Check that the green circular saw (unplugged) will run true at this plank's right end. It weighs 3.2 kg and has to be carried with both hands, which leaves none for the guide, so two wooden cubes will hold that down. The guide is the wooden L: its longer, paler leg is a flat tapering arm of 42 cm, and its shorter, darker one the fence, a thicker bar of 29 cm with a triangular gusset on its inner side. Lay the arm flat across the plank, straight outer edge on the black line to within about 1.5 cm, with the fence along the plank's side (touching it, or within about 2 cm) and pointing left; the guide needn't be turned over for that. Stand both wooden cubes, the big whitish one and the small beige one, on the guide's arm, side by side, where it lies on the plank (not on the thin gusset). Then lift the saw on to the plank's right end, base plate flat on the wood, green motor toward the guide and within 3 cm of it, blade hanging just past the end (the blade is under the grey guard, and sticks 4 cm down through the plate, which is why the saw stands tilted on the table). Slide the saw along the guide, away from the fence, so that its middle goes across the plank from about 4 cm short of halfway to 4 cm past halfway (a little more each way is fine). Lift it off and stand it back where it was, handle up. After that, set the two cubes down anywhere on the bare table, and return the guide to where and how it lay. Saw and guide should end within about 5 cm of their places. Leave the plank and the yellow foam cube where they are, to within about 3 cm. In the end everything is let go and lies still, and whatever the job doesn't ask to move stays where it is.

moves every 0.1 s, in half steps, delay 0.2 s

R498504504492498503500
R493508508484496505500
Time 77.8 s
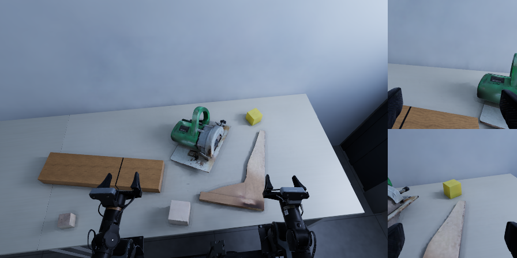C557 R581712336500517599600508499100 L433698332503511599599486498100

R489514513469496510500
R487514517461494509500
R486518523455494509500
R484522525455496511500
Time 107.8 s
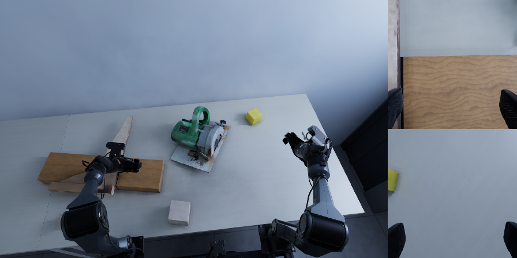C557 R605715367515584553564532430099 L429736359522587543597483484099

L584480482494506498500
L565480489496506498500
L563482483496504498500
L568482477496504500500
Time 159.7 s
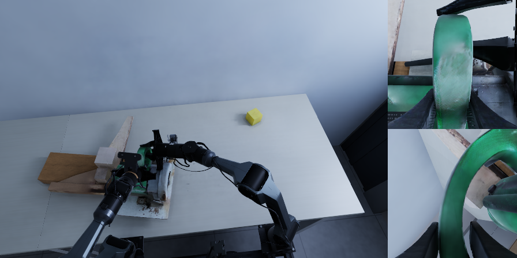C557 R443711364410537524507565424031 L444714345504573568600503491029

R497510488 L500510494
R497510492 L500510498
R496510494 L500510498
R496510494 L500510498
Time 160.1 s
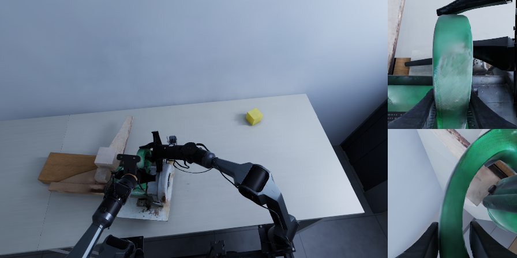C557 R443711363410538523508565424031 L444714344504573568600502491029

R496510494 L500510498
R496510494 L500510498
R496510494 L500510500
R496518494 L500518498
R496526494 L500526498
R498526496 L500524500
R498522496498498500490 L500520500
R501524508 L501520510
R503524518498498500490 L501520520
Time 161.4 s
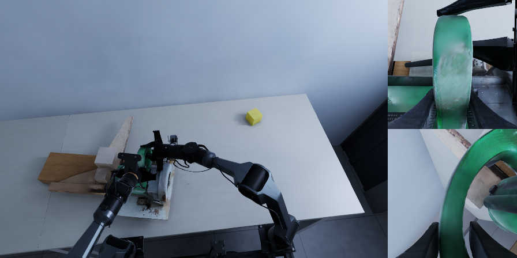C557 R444712367410536525505566425031 L444714348504573568599503490029

R502518552498496496490 L504516556494498498490
R502518550496496496490 L502516554494498498490
R502516550496494498490 L502514554494498500490
R503516546496494498490 L502512550494498500490
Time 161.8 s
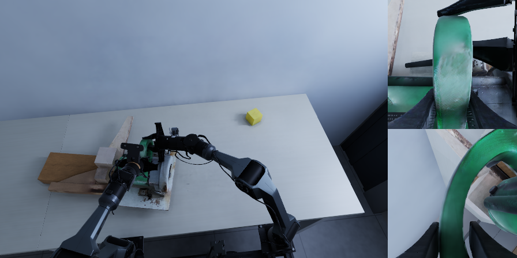C557 R445712377410536526505566425031 L445714358505573568599503490029

R502516532496494498490 L503514536494498500490
R500516526496494498490 L502514530
R498516522496494498490 L500514526494498498490
R499514520496496498490 L500512524
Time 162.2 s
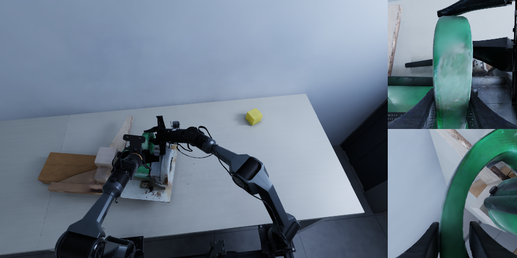C557 R445712384410536526505566425031 L446714365505573568599503490029

R499514516496496498490 L500512522
R497514510498494498490 L499514512
R497514508498494498490 L499512512
R497514508498494498490 L499512512
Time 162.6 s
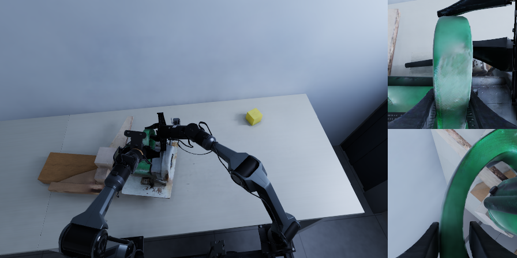C557 R446712388410536526505566425031 L446714369505574567599503489029

R497512510498496498490 L499510514
R497512510498496496490 L501510516
R498512506498494496490 L499512510
R496512500498494498490 L500512504
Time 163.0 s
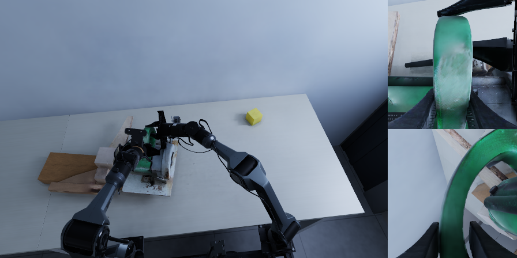C557 R446712390410536525505565425030 L446714371505574567599503489029

R494512494498494498490 L498512498
R496512494 L498510496
R496512494 L498512496
R497512492 L498512498
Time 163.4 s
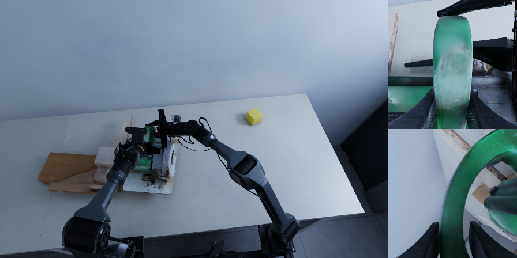C557 R446712391411537525506566425030 L446714372505574567599502490029

R496512494 L498510498
R496512494 L498510498
R496510494 L498510498
R498510494 L500508498
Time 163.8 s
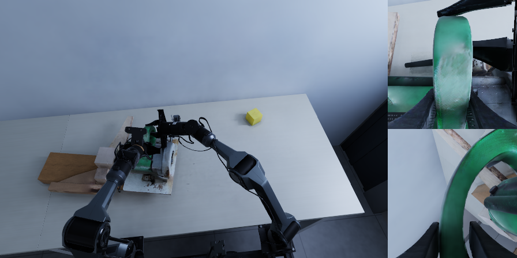C557 R446712391410537524506565424030 L446714372505574567600502490029

R498510494 L500508498
R500486494500500500490 L502484498500500500490
R504462494 L504458498504500500490
R509440493502500500490 L508436495
R513416491 L511416493
R534410505506506504490 L530410506510506501490
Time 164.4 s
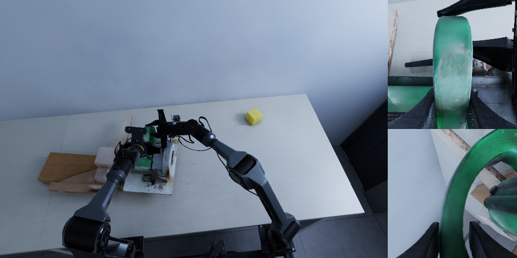C557 R446712391411539523508564423030 L447714372505576565600501491029

R557410518510510505490 L549410520512510501490
R574432532510512505490 L566428535514514501490
R583454540508514505490 L573450542512514499490
R570472535506512504490 L561466537510512499490
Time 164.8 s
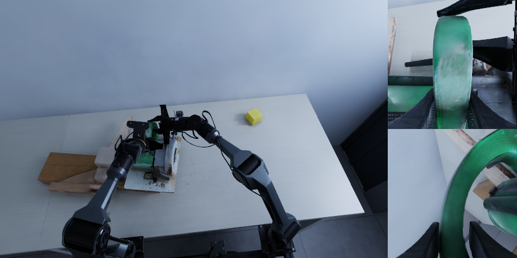C557 R453702393411539526506564424031 L453704374507576565599501488029

R566480533504512504490 L559472537508512501490
R568478535504512504490 L559468537508512503490
R560472531506512504490 L552462534508512503490
R566466533508512505490 L556456534510512501490
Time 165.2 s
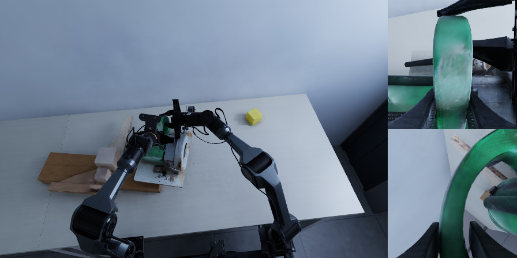C557 R465703399413539531502564423031 L464705380512576564598500482029

R570466533506514504490 L559454537510512501490
R560468527506512504490 L552456530510510501490
R564472529506512504490 L554456532510512501490
R566474531504512506490 L558456532508512501490
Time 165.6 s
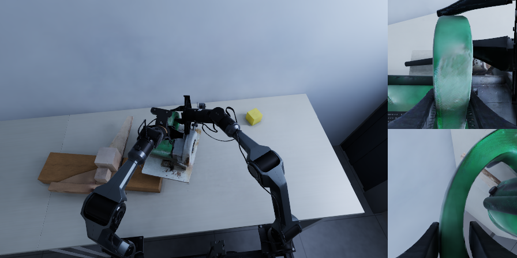C557 R476702405416539537497565424031 L474704387515576564597501476029

R558476526502510506490 L550458528508510501490
R562476527504510504490 L554456530508510499490
R566472527504512504490 L558454530508512499490
R557472522502510506490 L550452526508510499490
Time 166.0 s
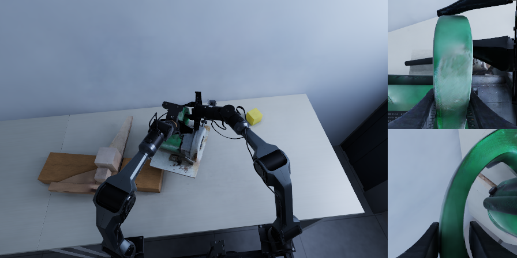C557 R487702411418538542492566425031 L484705393519576563595501470029

R560472525504510506490 L552452528510510499490
R562470525504510506490 L556452528510512499490
R555470522502510506490 L546450524508510499490
R554480526500512504490 L548460526508512495490
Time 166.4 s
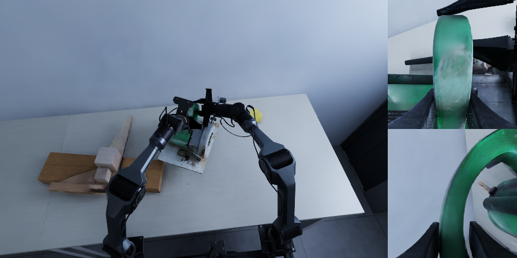C557 R499703417421538548488567426031 L494706399523576561593501464029

R556492528500512502490 L548470530507512492490
R543492521498510502490 L536472523506510494490
R519512517496508498490 L517492517503508490490
R495530512494506496490 L497510514501506486490
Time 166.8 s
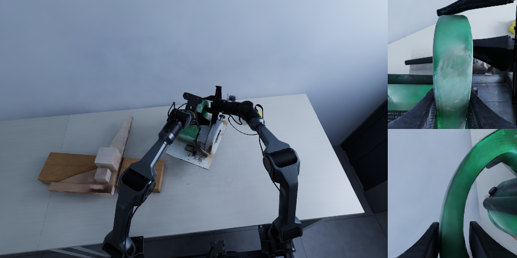C557 R509705423425540553485567428031 L503708405528575560591499458029

R479534508492504493490 L483518509501506486490
R471534506494504494490 L477518508501504486490
R471526506494504494490 L477512508503504484490
R471516506496504494490 L477506508505504484490
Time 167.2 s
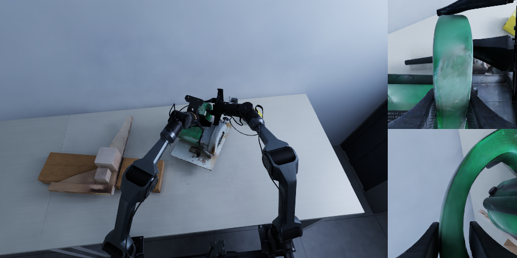C557 R510716424429548552489564424031 L504718406535576555590490457029

R475508506498502494490 L479498508505504484490
R477508506498502494490 L483496507505502486490
R484510503 L488504503503502490490
R488512501498502498490 L490510499502500496490
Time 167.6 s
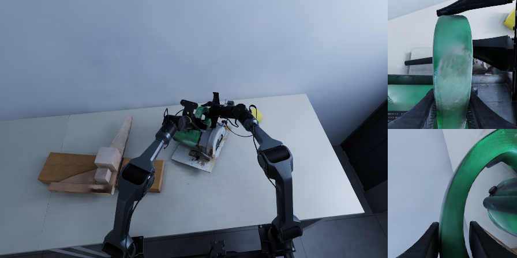C557 R507721425432553550492563422031 L501724407541574553588483456029

R492510499 L492506499
R492514499 L492514499500500500490
R492518499 L492520497
R494522500 L490524497498500502490
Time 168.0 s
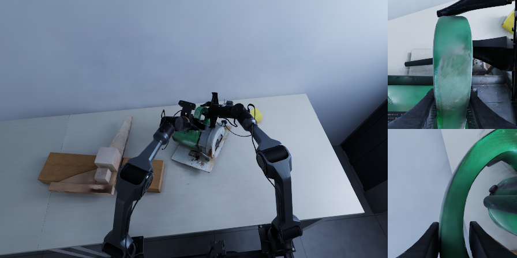C557 R507722425433554550492562422031 L501724408542573554588481456029

R494524500 L492526497
R494528500 L492530497
R492534499 L492538497
R492540499 L490542497
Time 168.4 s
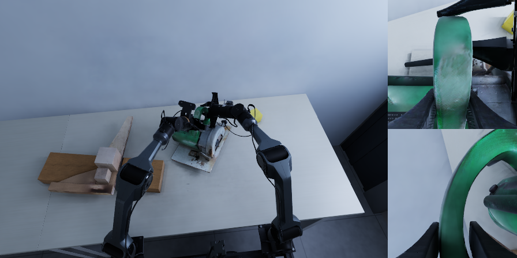C557 R507722426432553550491562422031 L501724408543572555588481456029

R492538499 L490540497
R492538499498502494490 L490540495494500504490
R492538497496502494490 L490540495494500504490
R492538497496502494490 L490540495492500503490
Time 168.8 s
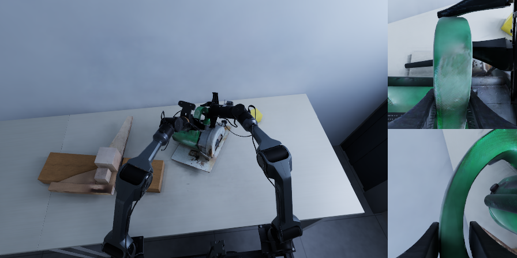C557 R507722426431552551490563423030 L501724408543571556588481456029

R492538497496502494490 L490540495492500503490
R492538497496502494490 L490540495494500504490
R492536497496502494490 L492538493494500504490
R492536497496502494490 L494538494492500503490
R496534500496502496490 L494536494492500503490
R496534500 L494536494492500503490
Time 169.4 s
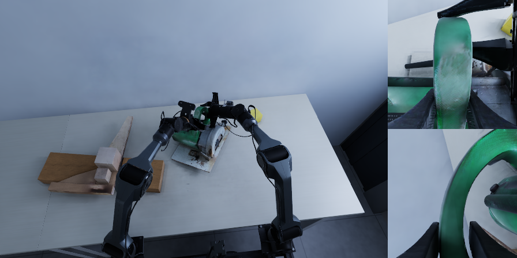C557 R507722426432552551490563423030 L501724408544571556588481456029

R496536500 L494534494492500503490
R494536498496502496528 L494532494494500504524
R498534500496502496528 L494532494494500504524
R498534500496500496524 L494532494492500503520
R493538487497492492505 L496548478476496498500
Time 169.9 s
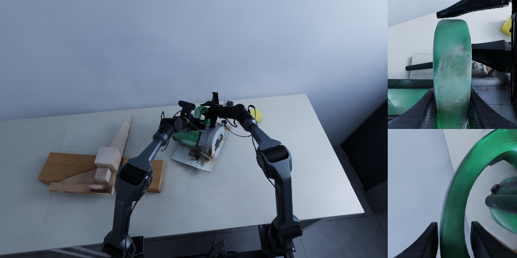C557 R507721428433551554486563424052 L501721411543566561587487452049

R491536483495490492500 L496552474472494498500
R493530485496492494500 L496548476476496498500
R495524486496492496500 L497540482480496499500
R512500479496494496500 L488506473488498499500
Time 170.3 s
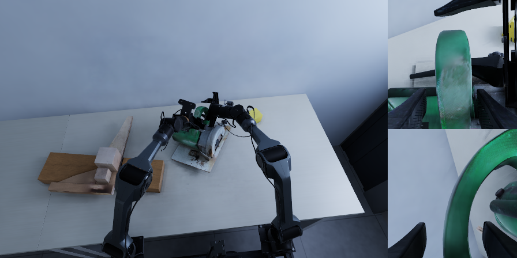C557 R507723427434552554487563423057 L500724409543569558587485454052

R526484470 L478472466494498500500
R541466457 L461434455
R554450452 L452402450
R565446459500500498500 L435418463502498502500
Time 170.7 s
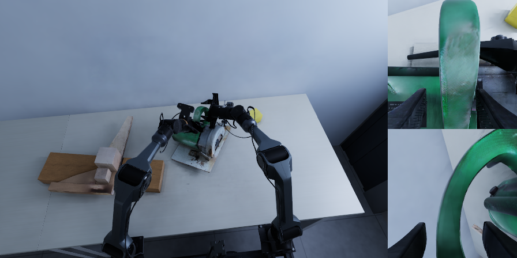C557 R508721423433553552490562422057 L497724404542573554588482456052

R567440465504502496500 L421446478502496506500
R566436469506502496500 L411474487499494508500
R548452479504502496500 L436490491499496508500
R557468484507502488500 L436492491499496508500
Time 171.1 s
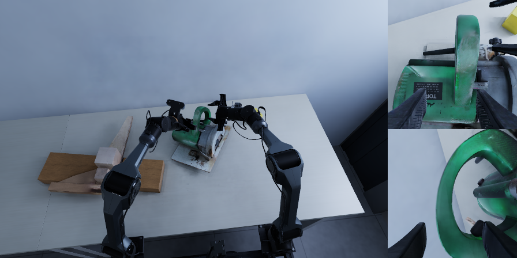C557 R517714417434555551492562422057 L485713400540573555589483459052

R569484483507502482500 L430490491501496508500
R588488480510502477500 L421490488499496510500
R571486489509502481500 L436490491501498508500
R571486487510502479500 L437490487499498508500
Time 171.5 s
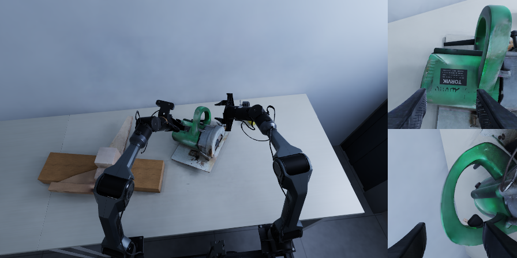C557 R527711413438559552498565424057 L474713399535576555592485463052

R576490482510502477500 L431492483499498508500
R586492476510502473500 L421492478499496510500
R569490483510502479500 L437492485499496508500
R570490481508502479540 L439492481499498508528
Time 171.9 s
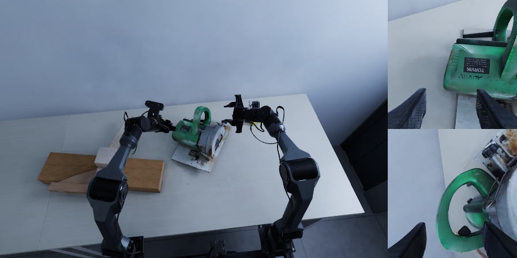C557 R538711410446564554506568427057 L462713397530578555593488466052

R574492475508502477540 L434492475499498508528
R586494470508502473529 L424494468497498510516
R568492479508502479509 L440492477500496506500
R568494477508500477500 L442494474500496506500
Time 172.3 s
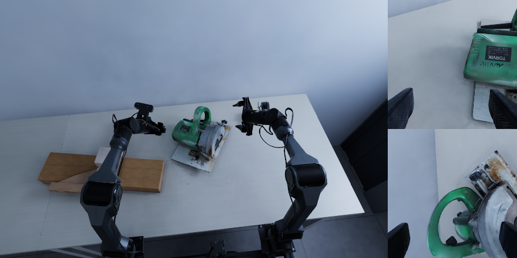C557 R549711406454569556515568429097 L451713393526580554595491469079

R572494471506500474500 L436496467497496508500
R585496464506502470500 L429496461497496508500
R566494473506502478500 L444494470498498506500
R566494471506502476500 L444496466498498506500
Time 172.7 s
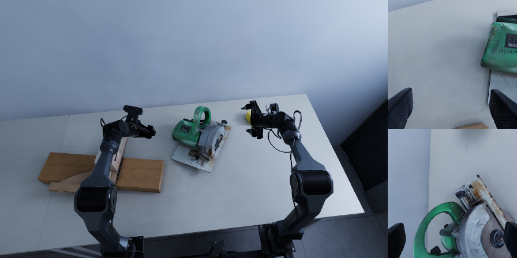C557 R559712402463573557525567430098 L440713389521582553596493473079

R571494467504502474500 L441498460497498508500
R581496458504502470500 L435498451495496508500
R564494469504502478500 L451496464498498506500
R563496465504500476500 L451498460498498506500
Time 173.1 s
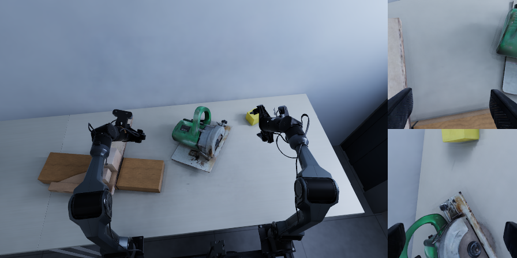C557 R569712396473577558534564431098 L430713383517584552597495476079

R567496461502500474500 L445500452496498506500
R578498452502500470500 L440502441494496506500
R561496464502502476500 L455498457496498506500
R559498460502502476500 L457500453496498506500
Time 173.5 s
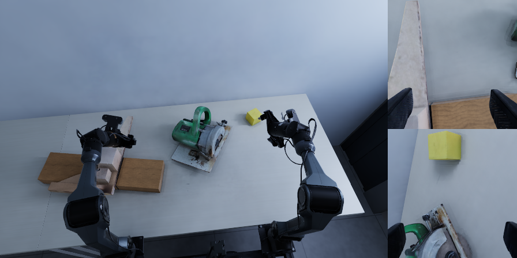C557 R579713390482580558543559432098 L420713376514586550598496480079

R564498455500502474500 L456502445496498506500
R574498447500502470500 L449504434494496506500
R559496462500500478500 L462502451496498504500
R557496458500500478500 L464504447496498504500
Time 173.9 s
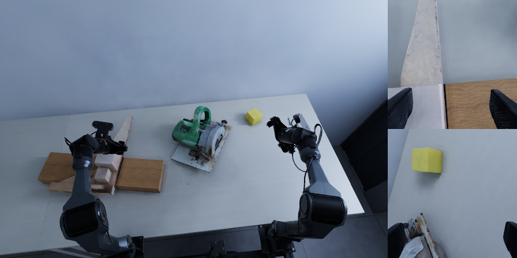C557 R588714382493582557551552431098 L412714367510587548599498483079

R558498452498500474500 L462504439494496504500
R567500441496502470500 L459506427492496503500
R551498456498502478500 L470504444494498504500
R545498463497502482500 L474508440496498504500
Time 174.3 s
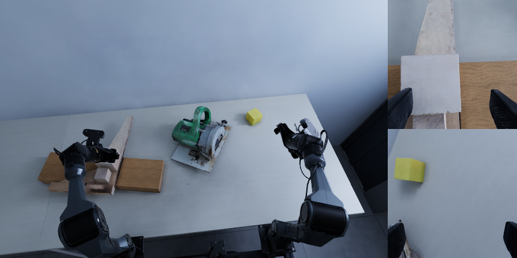C557 R597715375503583555558543431098 L405715358507589545599498487079

R536496469499500484500 L477510438496498502500
R534496468499500484500 L477510436494498502500
R532496472499502486500 L482508445494498502500
R525494482501502490500 L491504463
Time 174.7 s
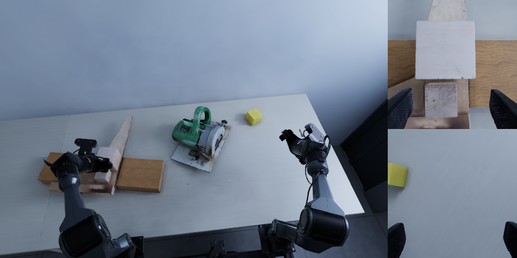C557 R602715369510584553562536431098 L400716348505590542600499491079

R517494489502502494500 L496512474
R510494495 L497518482
R508492497 L499522486
R508492499 L497516492502500502500
